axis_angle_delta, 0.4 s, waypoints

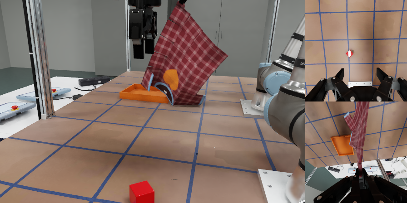R 444 -264 529, 52 -9 -85, 17 99 -1, 11. L 438 392 359, 0 0 -100, 1 -100 0, 88. Camera 276 967 441, 23 -92 -31, -97 -24 1

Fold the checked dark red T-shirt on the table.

right position: 1.9 11.9 -8.1; rotation: 0.10 -0.99 0.03 0.1; gripper: 0.0
left position: 0.0 0.0 0.0
